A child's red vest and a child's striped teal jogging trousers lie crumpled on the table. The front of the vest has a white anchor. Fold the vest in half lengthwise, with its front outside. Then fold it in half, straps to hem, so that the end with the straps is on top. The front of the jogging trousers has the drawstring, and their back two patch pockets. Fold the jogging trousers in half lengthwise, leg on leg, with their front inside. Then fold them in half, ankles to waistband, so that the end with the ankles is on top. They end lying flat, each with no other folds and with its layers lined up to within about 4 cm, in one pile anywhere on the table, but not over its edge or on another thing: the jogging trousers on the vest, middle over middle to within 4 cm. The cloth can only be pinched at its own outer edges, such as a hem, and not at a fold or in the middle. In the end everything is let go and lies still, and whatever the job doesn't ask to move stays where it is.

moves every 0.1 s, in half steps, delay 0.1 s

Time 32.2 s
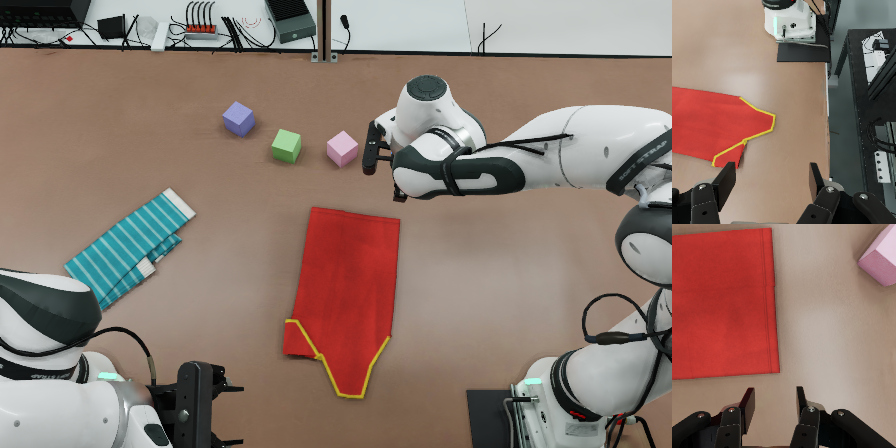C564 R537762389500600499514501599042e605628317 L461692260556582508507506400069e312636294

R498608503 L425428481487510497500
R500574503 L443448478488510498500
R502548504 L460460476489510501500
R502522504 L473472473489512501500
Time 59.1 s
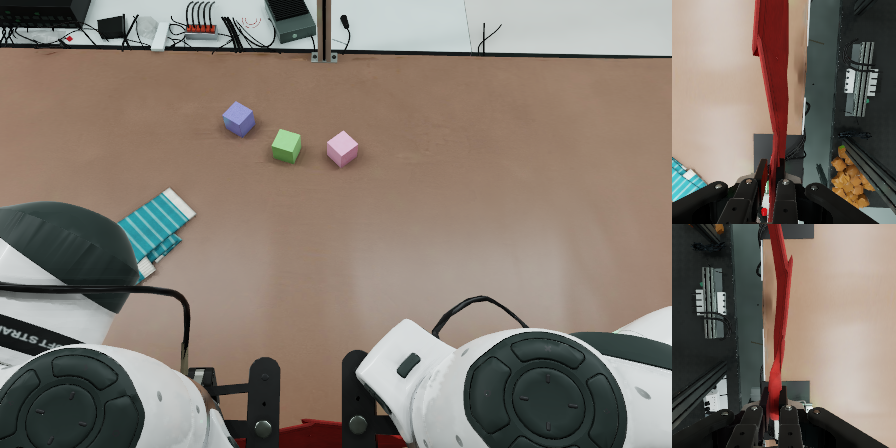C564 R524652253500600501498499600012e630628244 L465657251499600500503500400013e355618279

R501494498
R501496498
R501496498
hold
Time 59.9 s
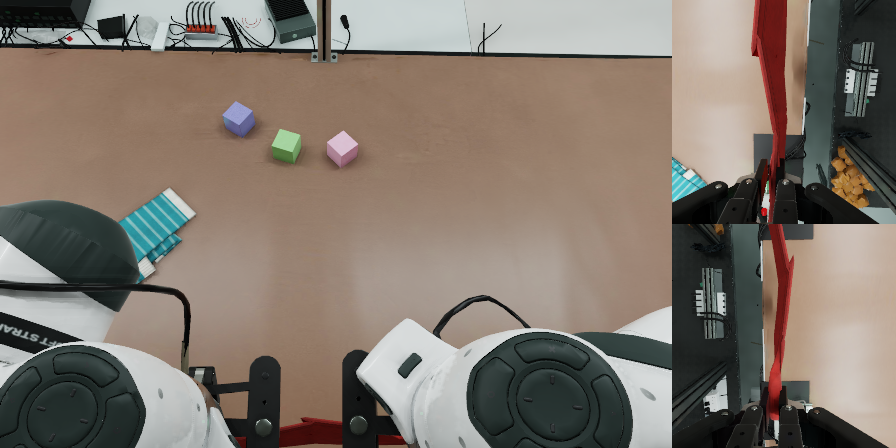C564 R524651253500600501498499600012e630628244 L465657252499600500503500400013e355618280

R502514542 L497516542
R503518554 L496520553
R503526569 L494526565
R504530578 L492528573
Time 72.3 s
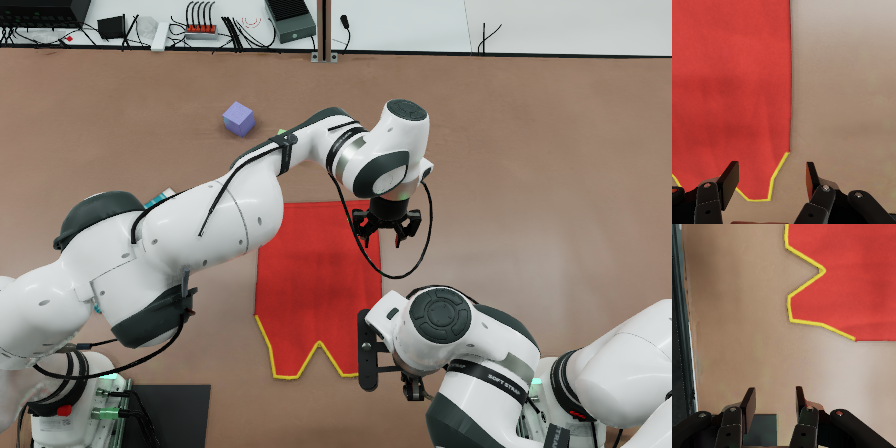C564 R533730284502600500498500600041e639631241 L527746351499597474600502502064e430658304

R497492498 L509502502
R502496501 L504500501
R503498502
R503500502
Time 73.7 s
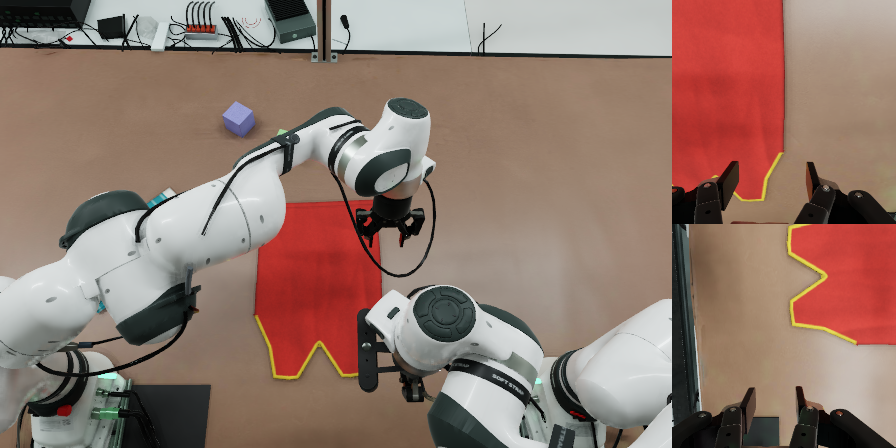C564 R533729284501600499498501600041e640632240 L528746351500596474600501502064e430660305

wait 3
L497510498
L497520498
L497550498
L498576499
L501608498500498500500
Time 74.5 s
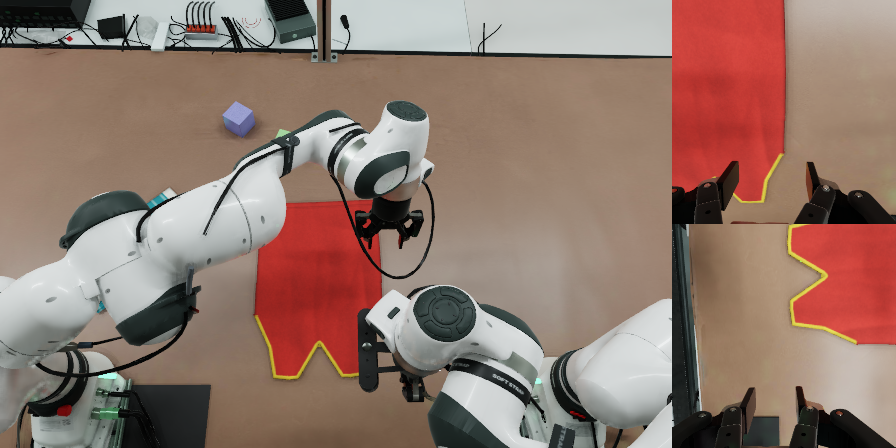C564 R533729284501600499498501600041e640632241 L528750351500596473600501503064e431661304

L500630500
L502642501
L503644502500500497500
L505622504
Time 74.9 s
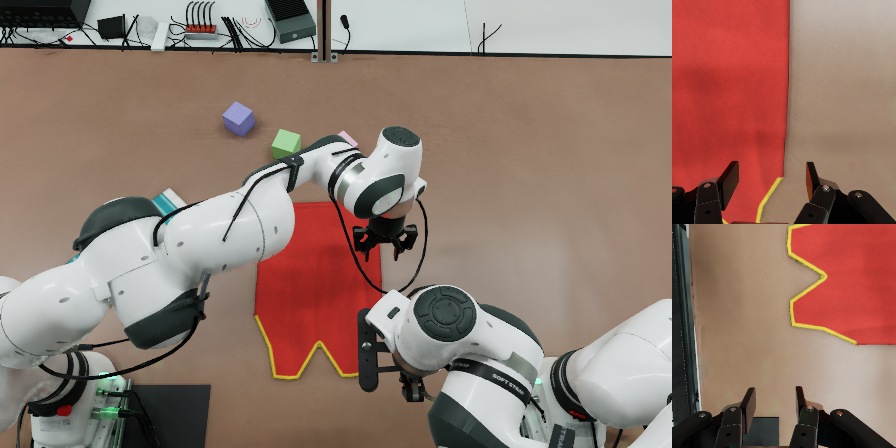C564 R532728284500600499498501600041e640632241 L527769350499597474600502506064e433665304

L505600507
L504568508499504494500
L505548509499506494500
L505530509498506496500
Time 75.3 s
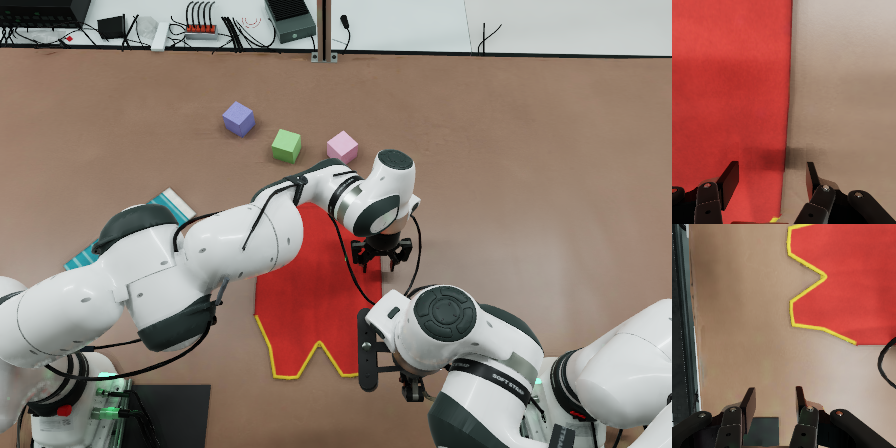C564 R532728284500600499498501600041e640632241 L527782350500597474600502507064e435671305

L505522507498506496500
L507514508498506496500
L509512507498506496500
L509510507498506496500
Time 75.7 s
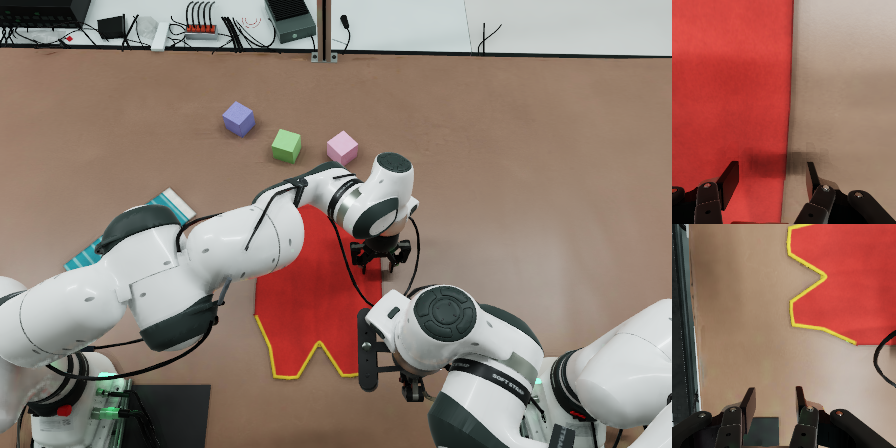C564 R532729284500600499498501600041e640632241 L527784350500597474600502507064e436672305

L508510509498506496500
L508510509498506496460
L508510509498506496460
L509510507500504497460
L508508506500502497460
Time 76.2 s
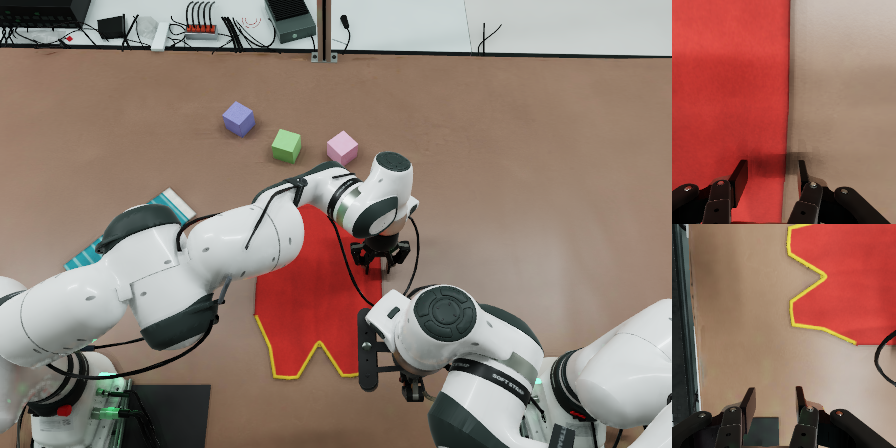C564 R532729284500600499498501600041e640632241 L527785350500596474600501505034e436673306

L506504502501502498466
L503500500501500498476
L498500499502500501486
L496502499502500501488
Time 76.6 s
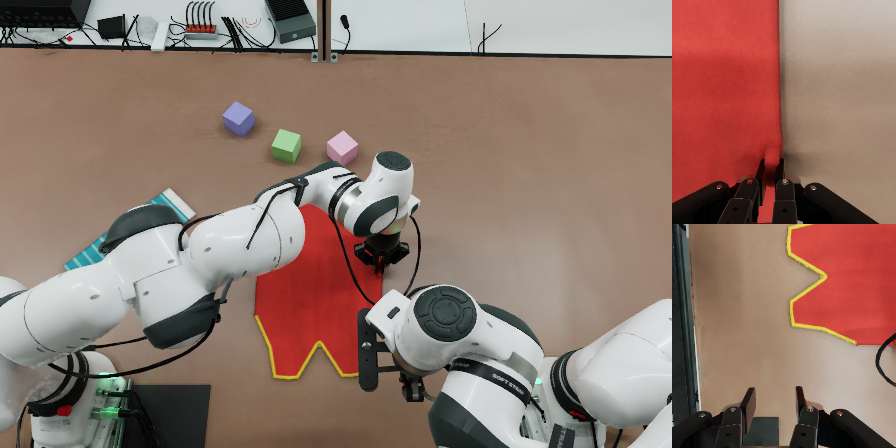C564 R532729284500600499498501600041e640632241 L528785351501596473600500504012e436674306

L497500500502500501488
L498500499502500501488
hold
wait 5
L496500502
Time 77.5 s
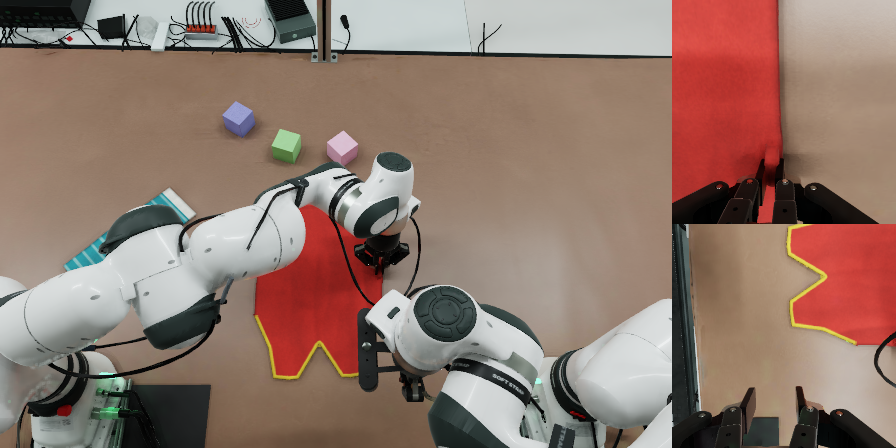C564 R532729284500600499498501600041e640632241 L529785350501596474600500504012e436674306

L496500502
L495500503
L495500503
L495500503
L495500503
L495500503
L495500503
L496500502
L496500502
hold
L497490500
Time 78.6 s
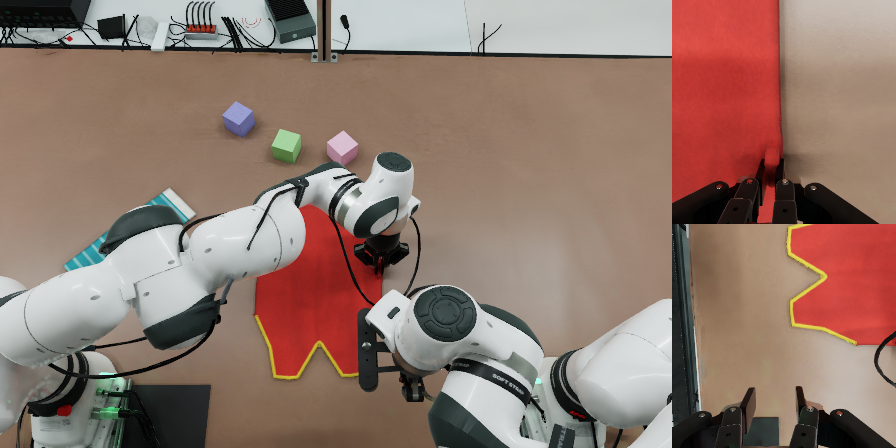C564 R532729284500600499498501600041e640632241 L528785351501597474600500504012e436673306

L497480498
L494454498
L491426495
L479394494
L468372489
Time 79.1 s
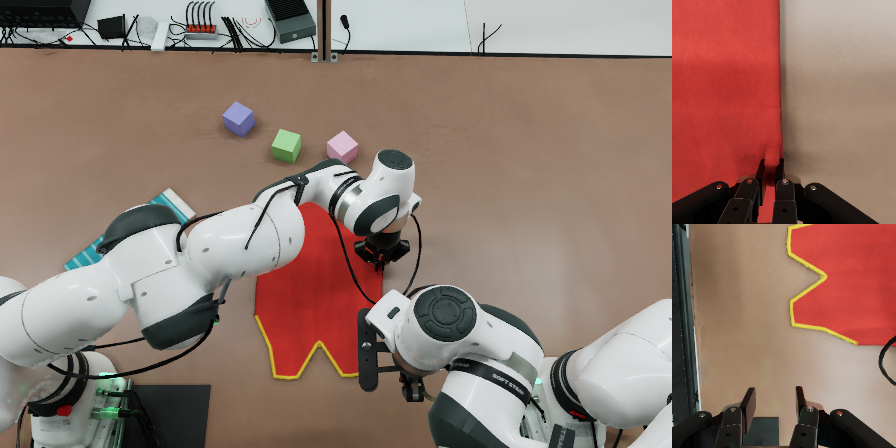C564 R532729284500600499498501600041e640632241 L528778352501597476600500504012e434668305

L453364485494500498490
L443366482494500495490
L429374479495500483490
L422380476496502473490
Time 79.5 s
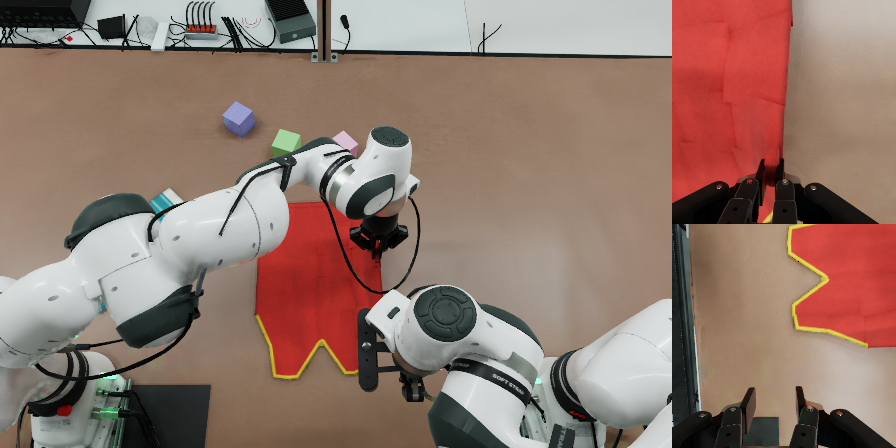C564 R532729284500600499498501600041e640632241 L523761353504597476600498506012e428656303

L410390474496504463490
L401394470495504458490
L392404465495504455490
L388410461493504454490
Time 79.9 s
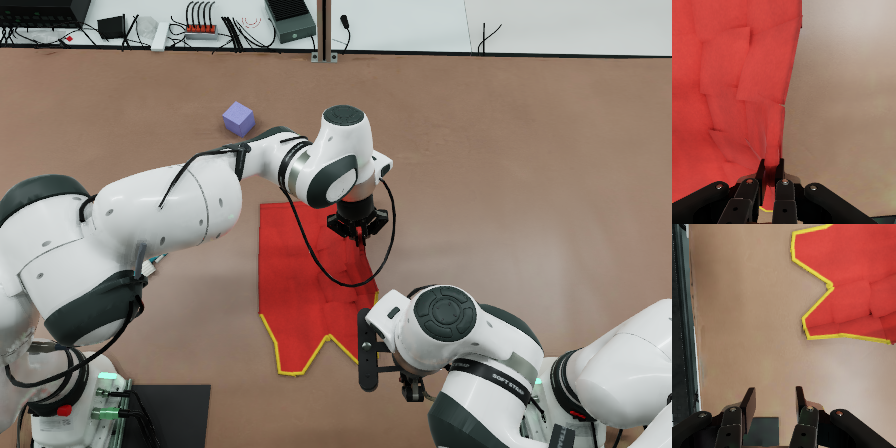C564 R532729284500600499498501600041e640632241 L509746354521595478598479505012e410636299

L383428460495504452490
L381440463495504452490
L381466469496504451490
L383484473496502451490
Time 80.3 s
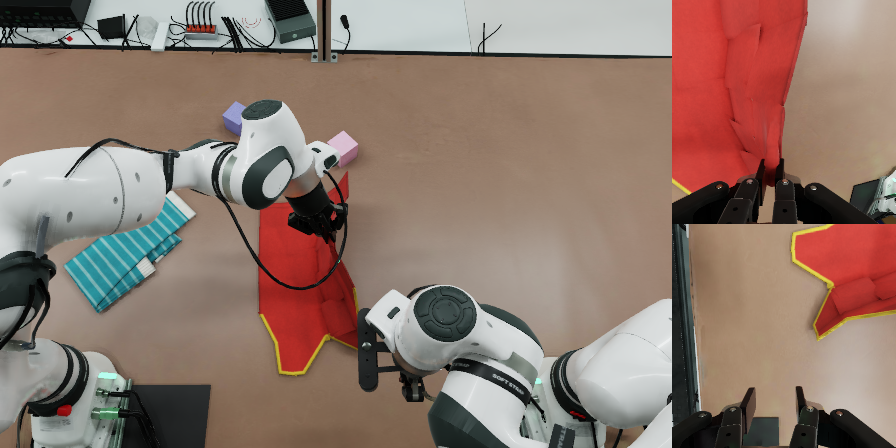C564 R532729284500600499498501600041e640632241 L494741352538590477593462504012e393625297

L389508478499502450490
L397524484500502452490
L412540488502500453490
L425550494503500454490
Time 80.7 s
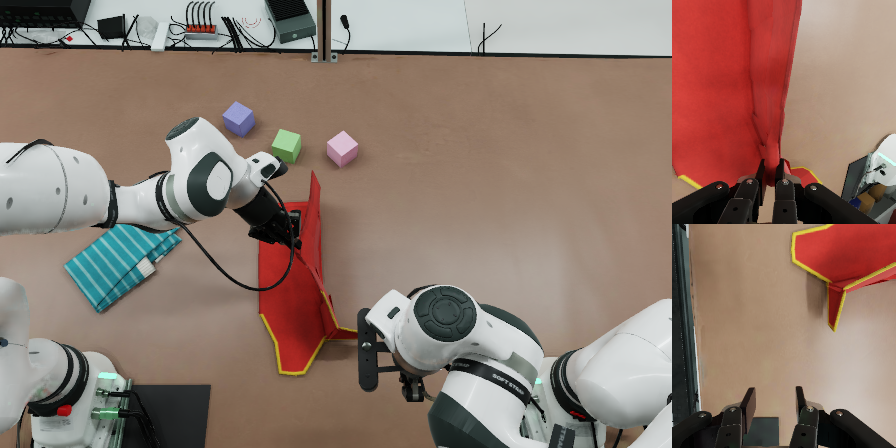C564 R532729284500600499498501600041e640632241 L476749349556579475582443505012e381621296

L439560500504500463490
L451566504504500470490
L466570511503500480490
L478576518504500485490
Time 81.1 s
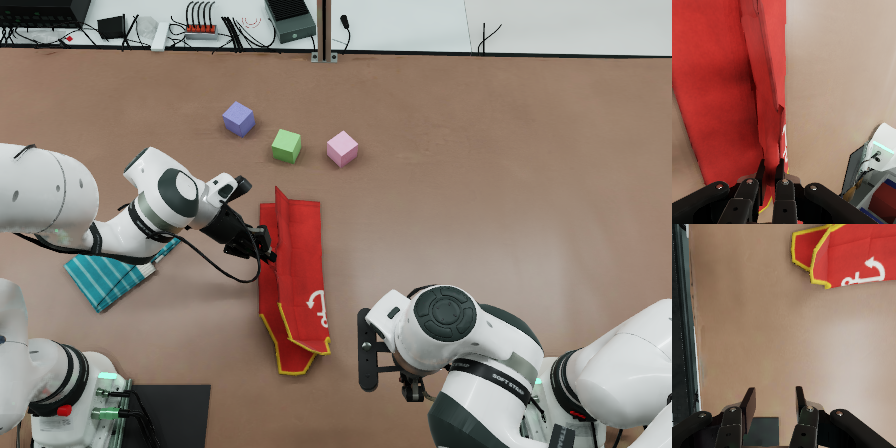C564 R532729284500600499498501600041e640632241 L463761346566571476574433504012e381622299

L493570522503500490490
L502562522503500490490
L514542524503500490490
L523524529504498488490
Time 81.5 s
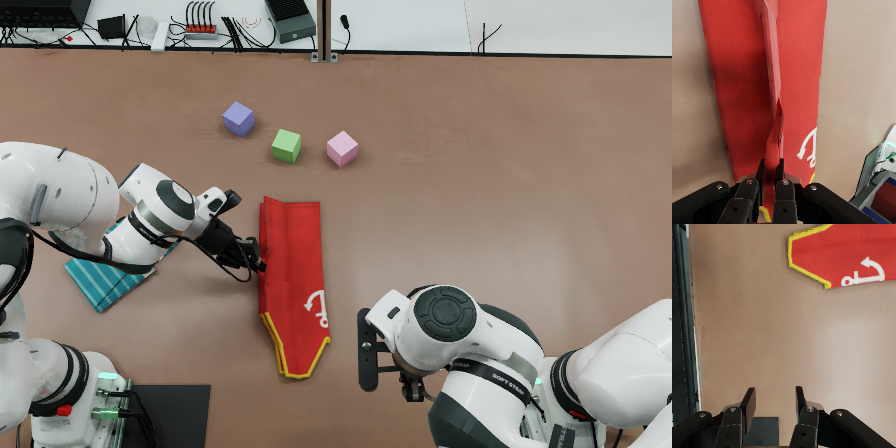C564 R532729284500600499498501600041e640632241 L457773345565571475574433504012e389625303

L529506531504498488490
L533494529504498488490
L534488527504498488528
L534486527504498488528
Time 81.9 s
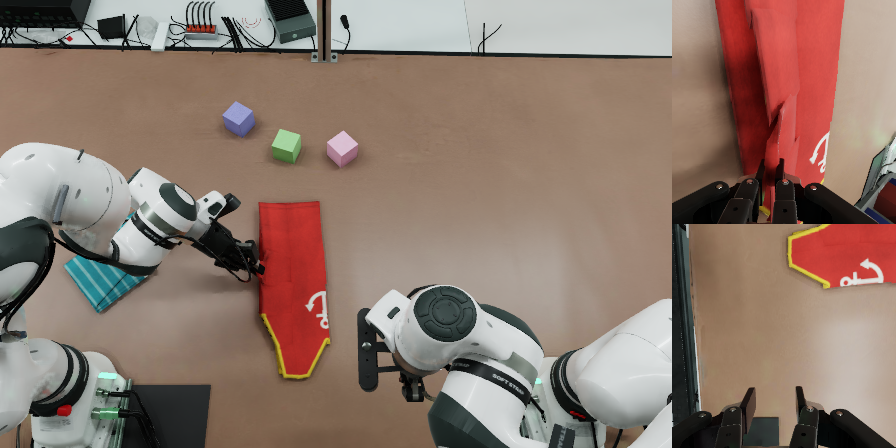C564 R532729284500600499498501600041e640632241 L457775345565572475575434504012e392626304

L533486526503498487528
L533486526503498487519
L525490523503500490507
L516498515502500494500
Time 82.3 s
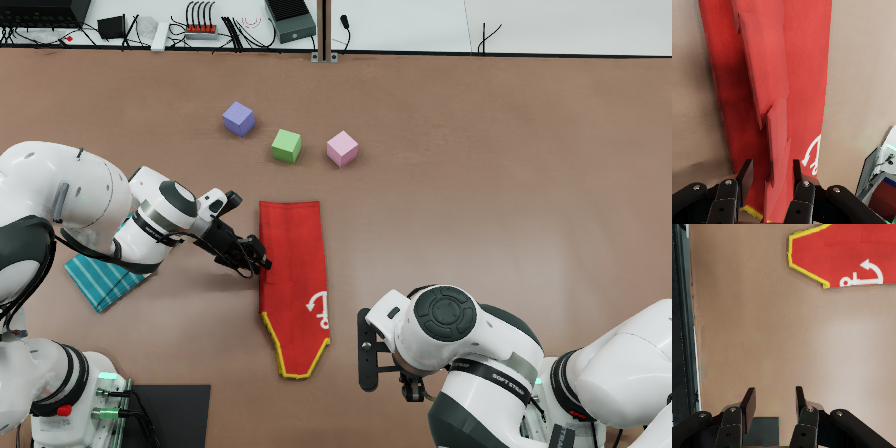C564 R532729284500600499498501600041e640632241 L460773348568569476572430504039e392627304

L509502507
L504502501
hold
hold
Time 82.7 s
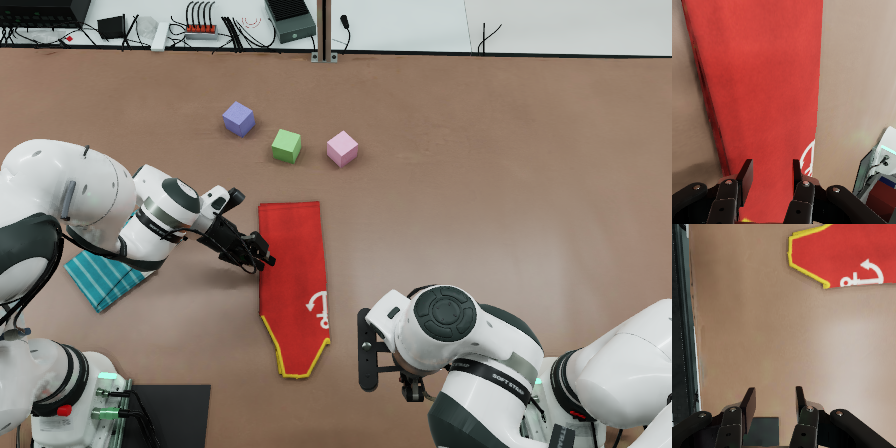C564 R532729284500600499498501600041e640632241 L462773349569568476571429503039e393627305

L498496499
L498496499
L489488501
L479478504
L464440510
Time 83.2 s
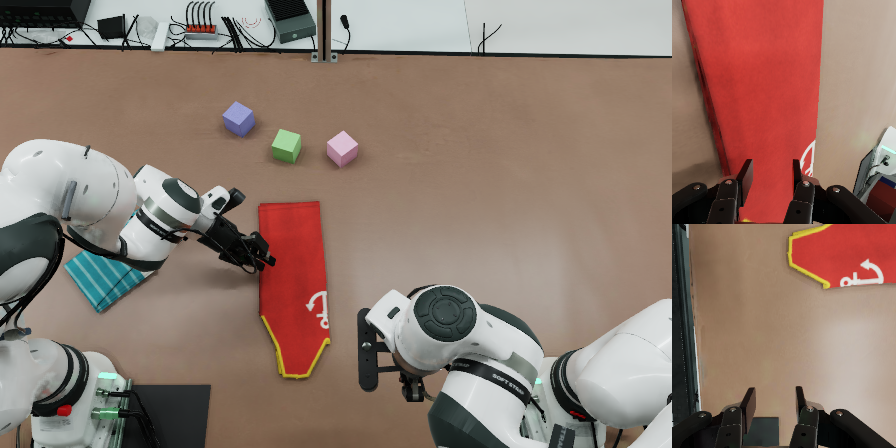C564 R532729284500600499498501600041e640632241 L461773349569568476571429504039e392627305

L453402511
R484508500 L430364526501490511500
R468516502 L412340540504480521500
R438532504 L392344555507464533500
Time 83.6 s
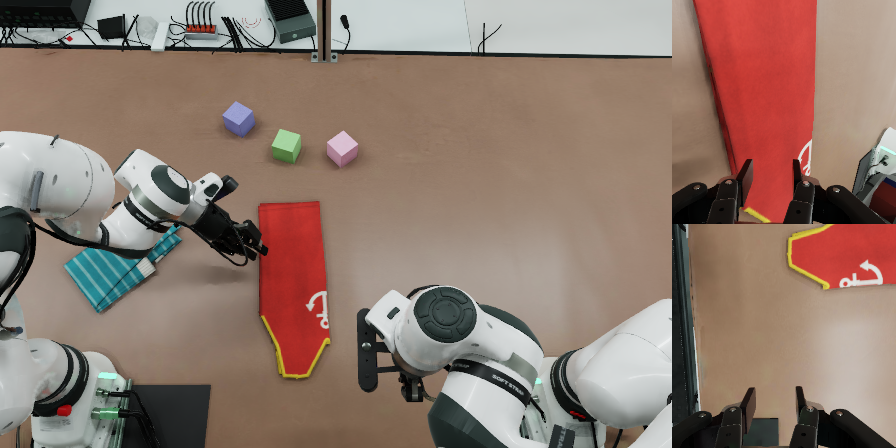C564 R531729284499600501498499600041e638631241 L454763356564573478576435504039e380623301

R414544505 L379356565507454539500
R385554506495500496524 L366386575505444548500
R365556505492500494524 L360412585505438555500
R350558505489498494523 L354444599504434562500
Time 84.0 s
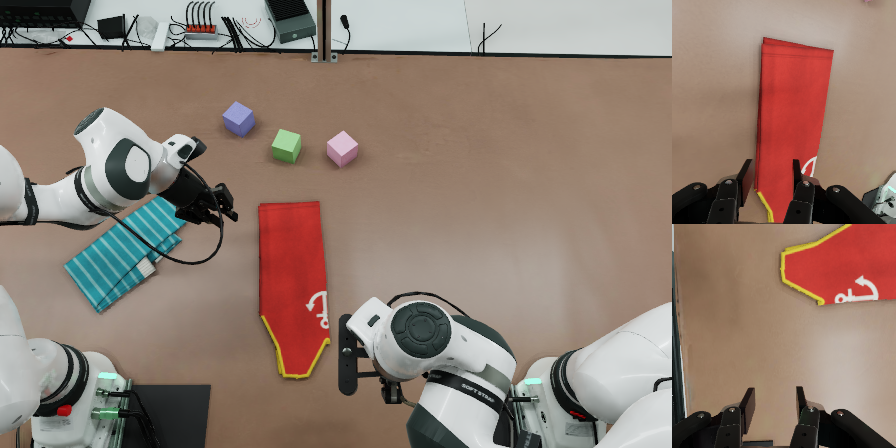C564 R520737285499600506499494600055e626628247 L436745368549587492586454522039e360618290

R357558503488498493511 L352466612502432568500
R371534494483498499500 L398480582501450547500
R384510492481498505500 L406498589496454543500
R394504492482498506500 L443510562496470530500
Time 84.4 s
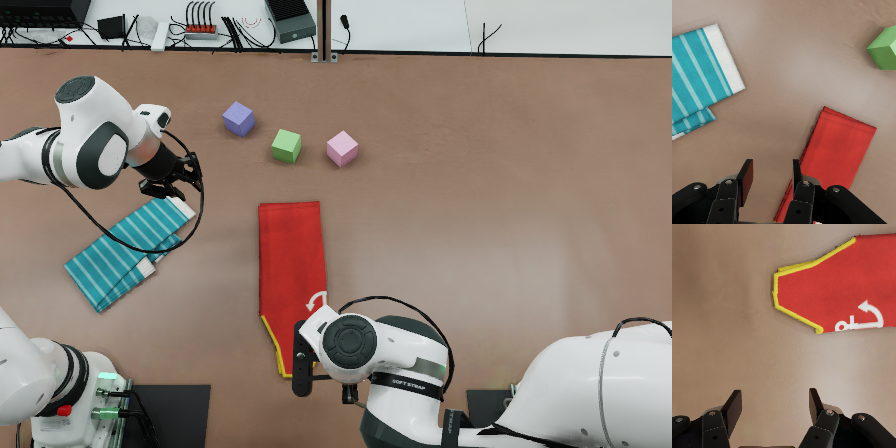C564 R505748286503600505498495600065e606624262 L417740381525597503585477547039e358618286

R381514502489498507500e400544468 L422524581493464538500
R375542512e380574409 L418560590490462538500
R371572520506496499500 L407590600489458540500
R395594529514496496500 L428624583492464529500
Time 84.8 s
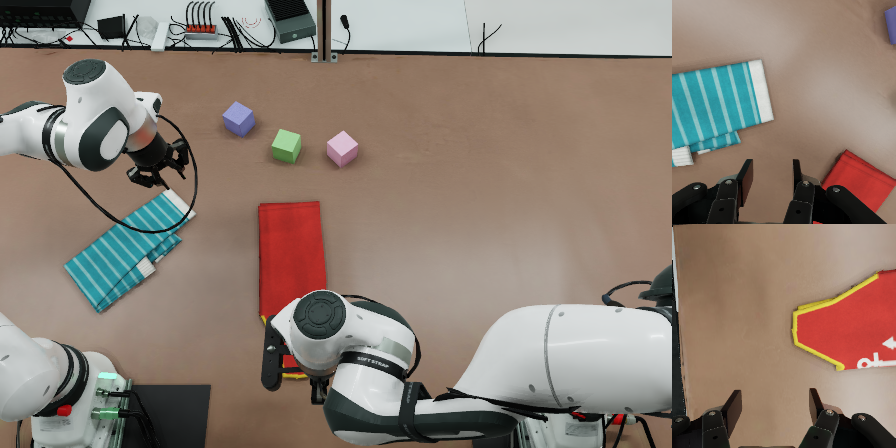C564 R489753284498600495500505600065e592629264 L403748392508600500576494564039e366620297

R413600525515494494500 L452646564497470520500
R435578517511494496500 L477636545502480514500
R447548512506494499500 L492616529504488508500
R454516507500494503500 L505576522502492504500
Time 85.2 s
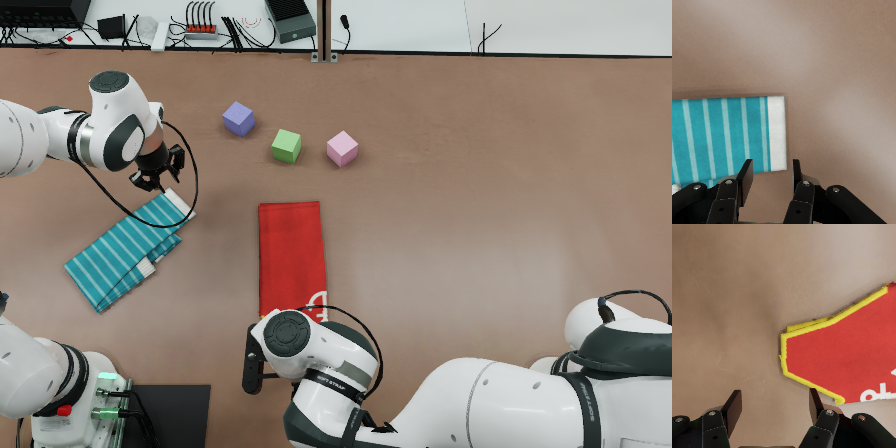C564 R485769286503600501500499600065e580638255 L397768396500600498571501570039e373624310

R455492505498494506500 L511546519504494501500
R458478505497494507500 L512516520506496499500
R459474503497494507500 L511500519506496499500
R462474503497496507500 L510492516
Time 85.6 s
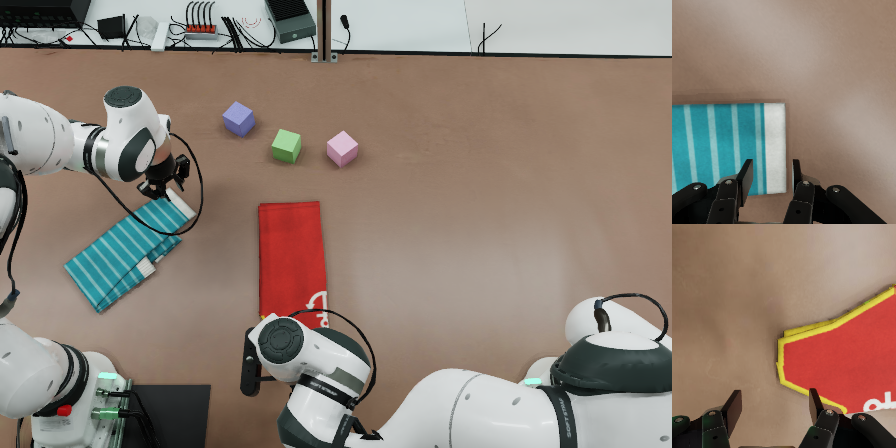C564 R484771287503600502500498600065e578641253 L397775397499600498570502571039e377627316

R463474501495496506500 L509490515
R463476501495496506500 L508492512
R469478501496496505500 L508492512
R482486501 L508494509
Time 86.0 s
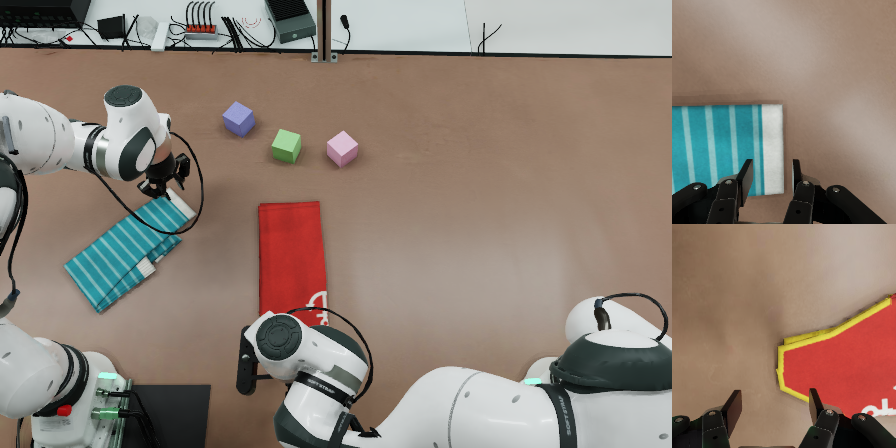C564 R480769287500600501499499600065e577641253 L398774398500600499570501571039e377627316

R494494498 L506496505
R502500497 L503498502
R505502497
R504502498
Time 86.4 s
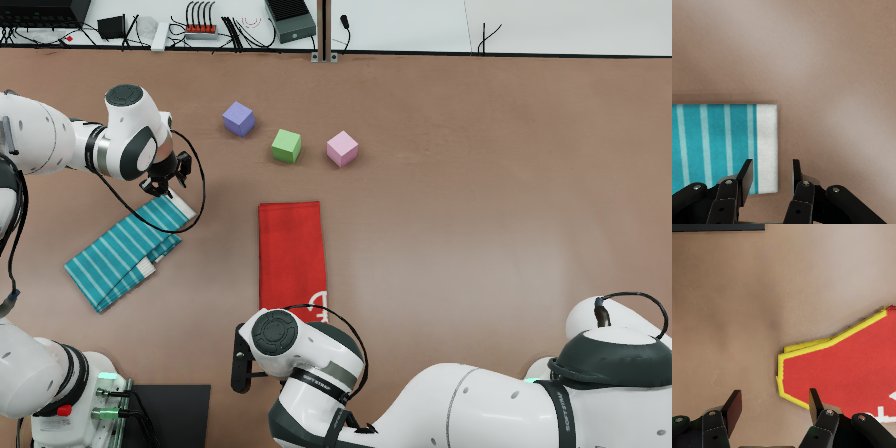C564 R479768287500600500498500600065e577641254 L399774399500600500569500572039e377627316

hold
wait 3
R501510506
R501518508
R503548518502498501500
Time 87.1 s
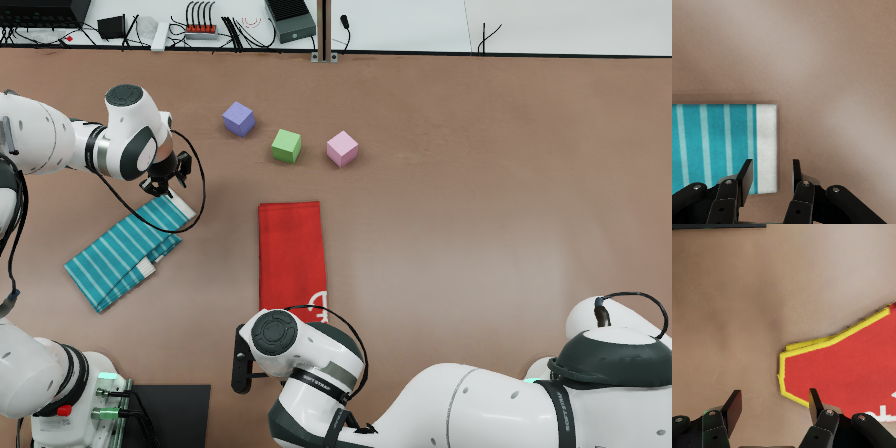C564 R479768287501600499498501600065e576642254 L399774399500600500569500572039e377627316

R503574528
R501586531504496501500
R501588531506498502500
R498570522506498502500
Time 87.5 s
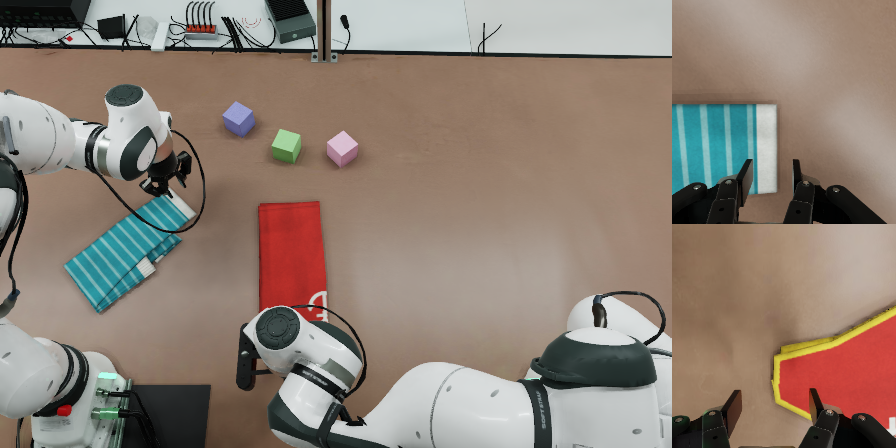C564 R481779289502600498497502600065e572646254 L399774399500600500569500572039e377627316

R493552512507498503500
R488530506505498504500
R486516502503498505500
R486508502
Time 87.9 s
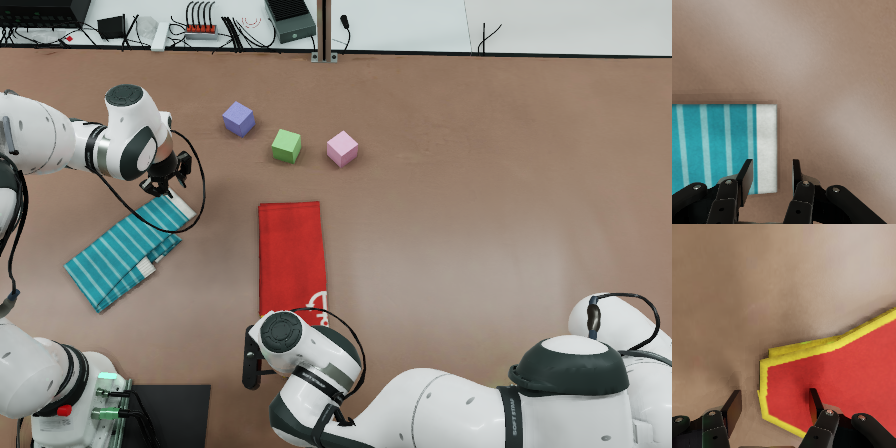C564 R481786290502600499496501600065e569650253 L399774399500600500569500572039e377627316

R488502506
R488500506
R489500507
R491500505505500504460
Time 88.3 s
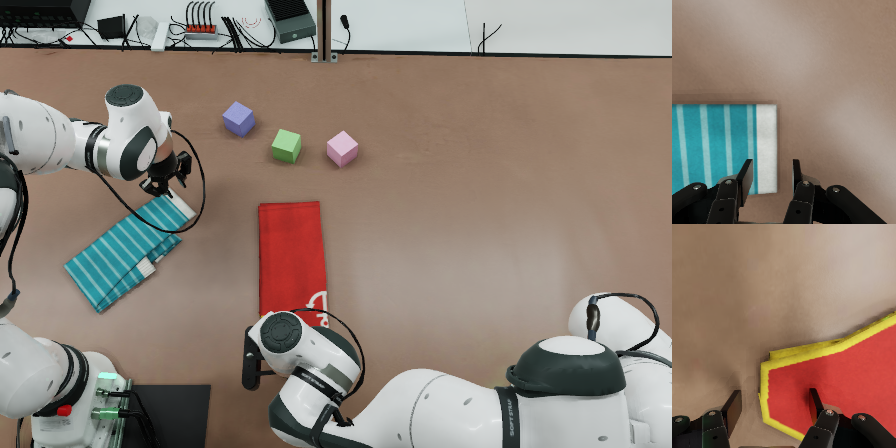C564 R481786290502600499496501600065e569650253 L399774399500600500569500572039e377627316

R491500505505500504460
R493502502503500502460
R501506498502500501460
R509510502501500498468
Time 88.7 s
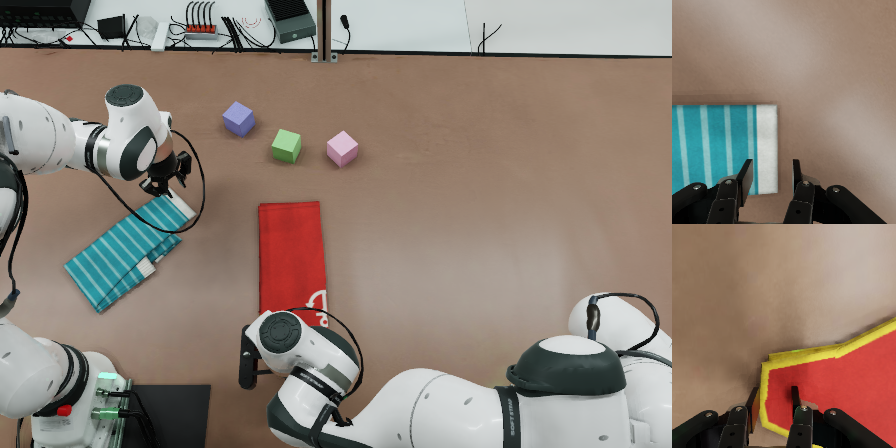C564 R478784290499600500496500600023e569650253 L399774399500600500569500572039e377627316

R512512502501500498477
R513510503501500498488
R510510503501500498488
R510510503501500498488
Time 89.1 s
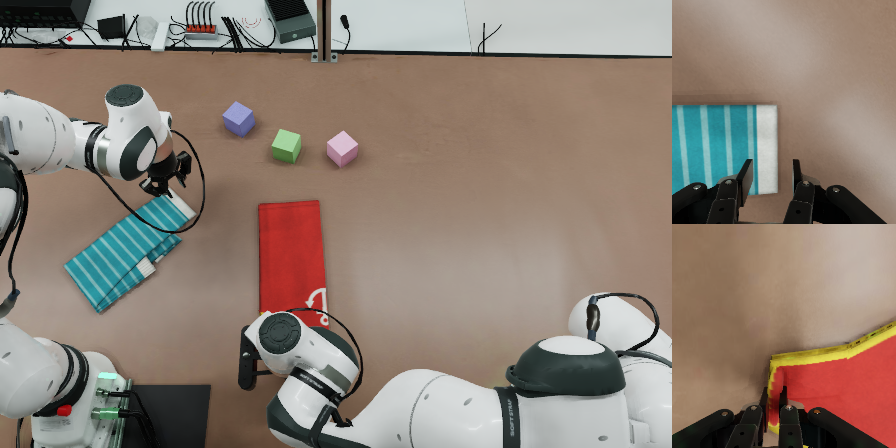C564 R478785290499600500496500600012e568650253 L399774399500600500569500572039e377627316

R510510503
R510508503
R510508503
R510508503
R510508503
R510508503
R510508503
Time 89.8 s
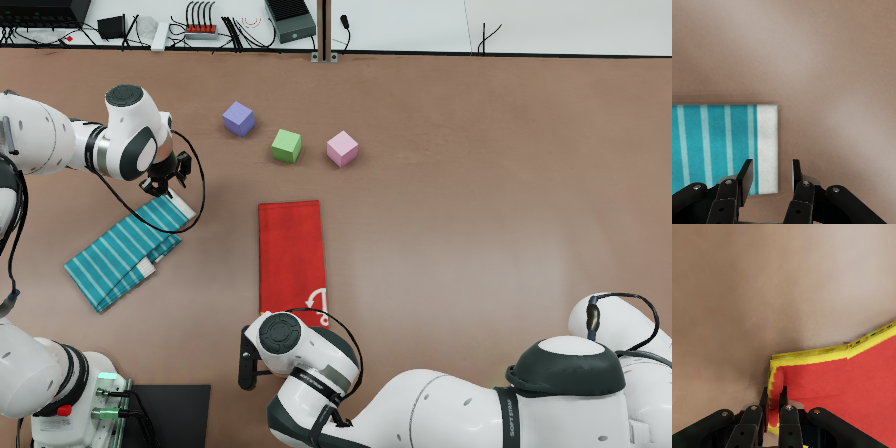C564 R478785290499600500496500600012e568650253 L398774399500600500569500572039e377627316

R510508503
R510508503
R510508503
R510508503
R510508503
R510498510
R510486516
R510452539
R509418559
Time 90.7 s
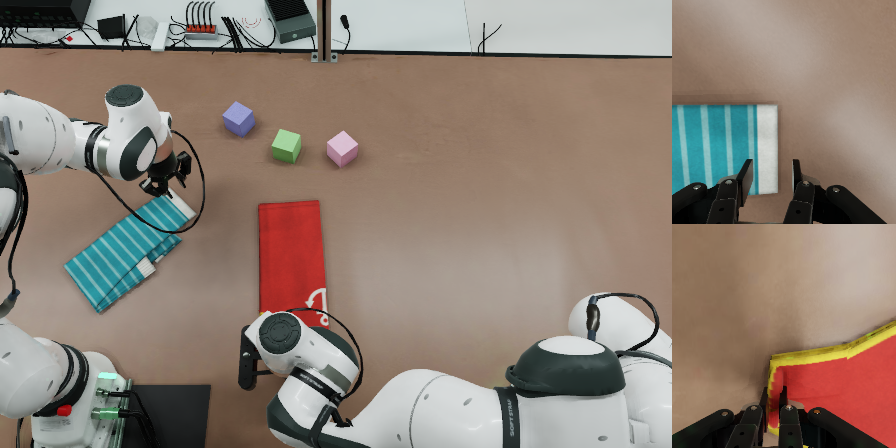C564 R478784293499600501496499600012e569649254 L398774399500600500569500572039e377627316

R511376583
R511342588
R510320587
R511314583
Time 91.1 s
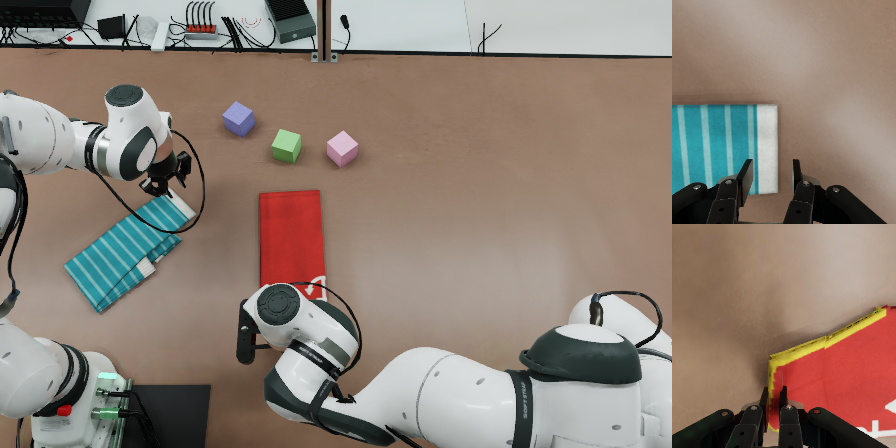C564 R478769306499600503497497600012e572644258 L398774399500600500569500572039e377627316

R513316580e557432551
R513322580e552444547
R517326581498500496490
R522330582501502496490
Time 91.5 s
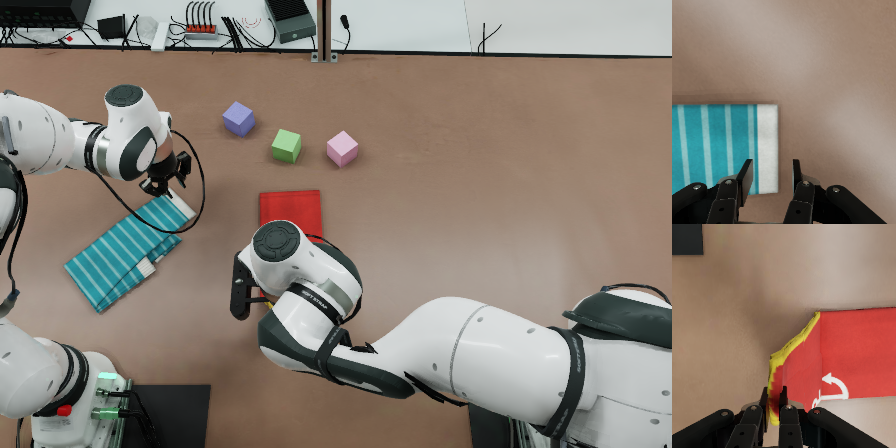C564 R477745319498600500497500600012e578637265 L398774399500600500569500572039e377627316

R529328579501518496490
R536326577501534496490
R544324576499552494490
R549322573499564494490
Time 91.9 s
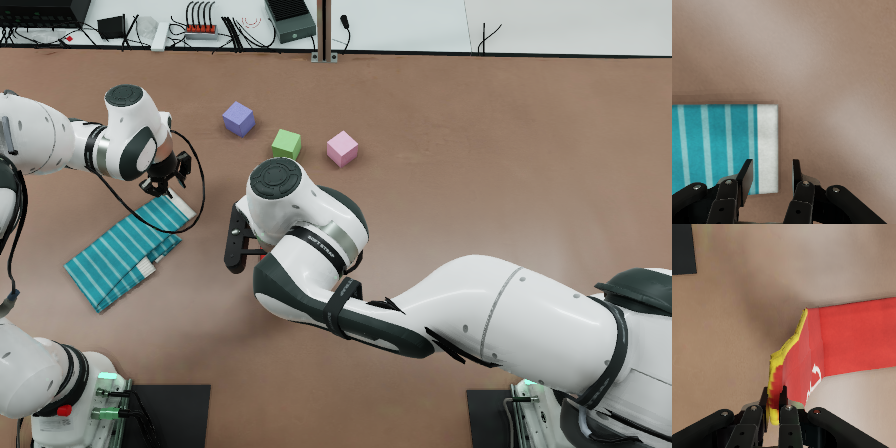C564 R480718332498600500513500599012e582632270 L398774399500600500569500572039e377627316

R558322572501574496490
R563324571501582496490
R569324568501588496490e518486519
R573324566499590494490e507492521
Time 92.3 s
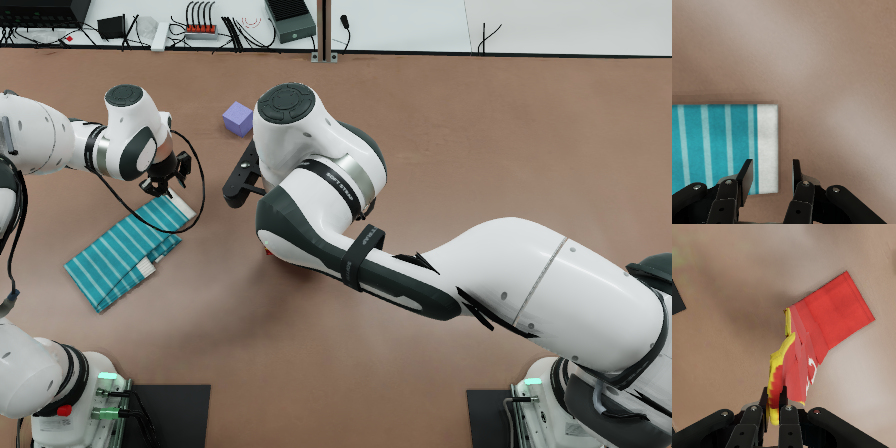C564 R485694342498600500551501586012e584630274 L398774399500600500569500572039e377627316

R576326568499594494490
R573330572501596496490
R582340583501594496490
R589350594501594496490
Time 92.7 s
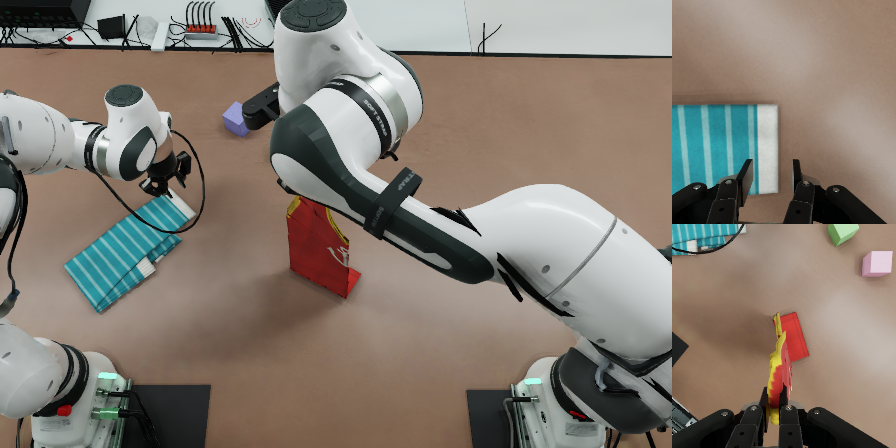C564 R495670350498600499583502555012e585629280 L398774399500600500569500572039e377627316

R606372608502588494490
R618390618505584494490
R632420623505576494490
R642442624502570494490
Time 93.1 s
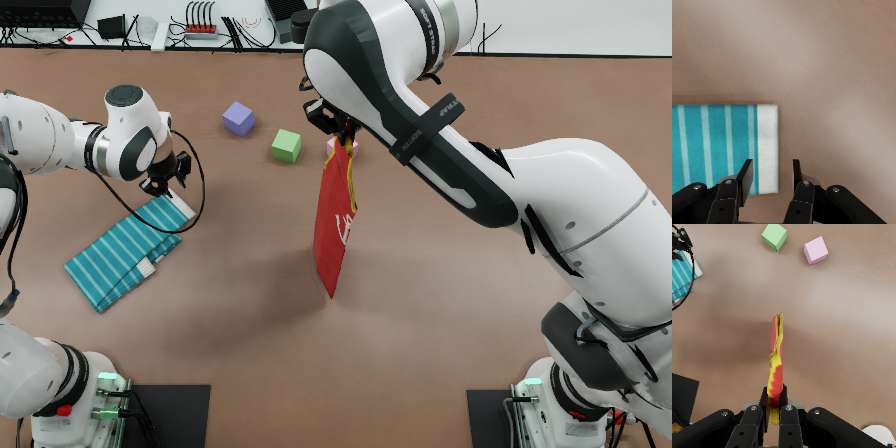C564 R509656367499600500598501521012e584629287 L398774399500600500569500572039e377627316

R646468615501550496490
R650486604501534496490
R646504571500522497490
R644518541500514497490
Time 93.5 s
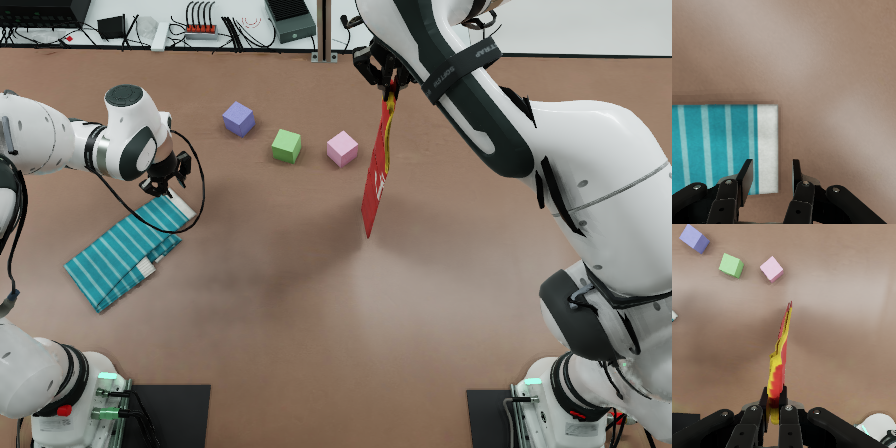C564 R527653381499600501600501505012e587628288 L398774399500600500569500572039e377627316

R641530518500508497490
R637540508497506498490
R639552506495504496490
R641562513495504496490
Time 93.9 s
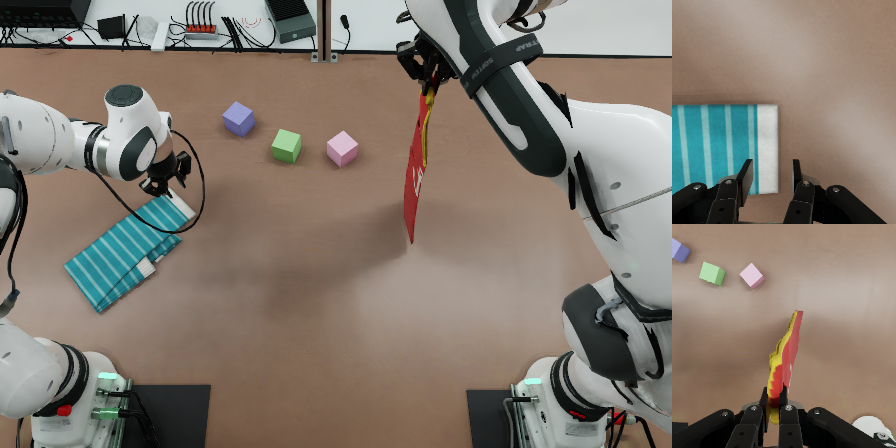C564 R542656381498600501600502505012e591626281 L398774399500600500569500572039e377627316

R644568515497506495490
R645570514501506493490
R645570508502508491490
R643572504502508491490
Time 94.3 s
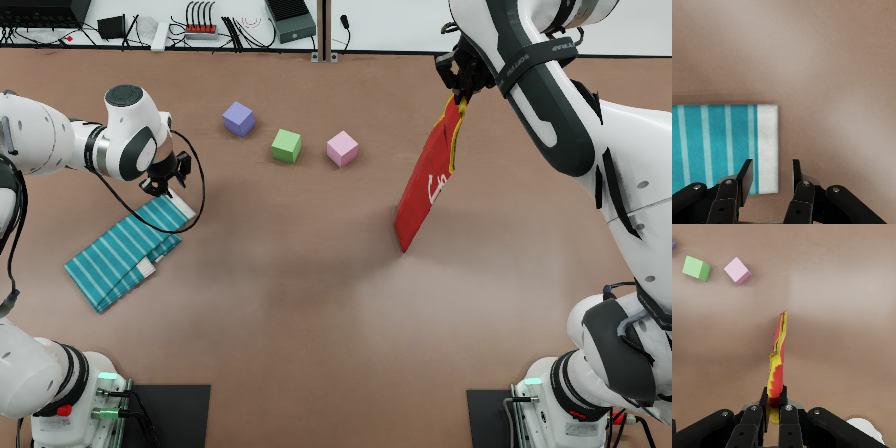C564 R557664383497600500600503505012e593625275 L398774399500600500569500572039e377627316

R654582500502508491490
R663594498501508493490
R673604495499508494490
R676612492499506494490
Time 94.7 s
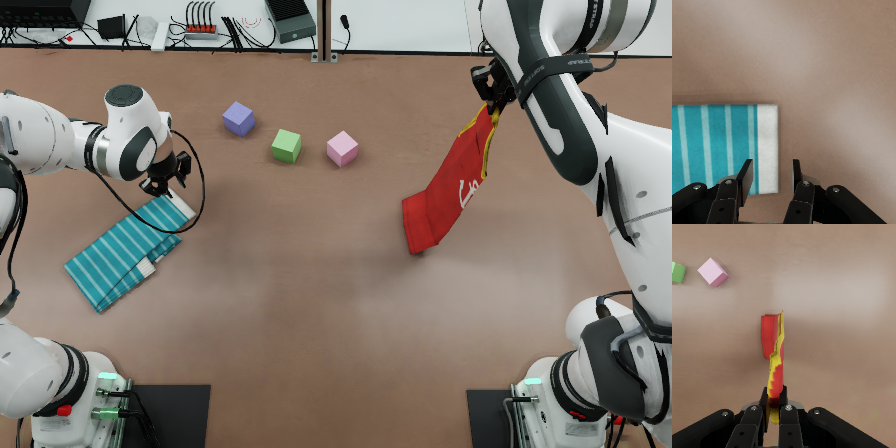C564 R576674385498600501600502505012e592626269 L398774399500600500569500572039e377627316

R674616488498506496490e507506459
R669618484497506495490e512502469
R667618480497506495490
R664620478495504493490
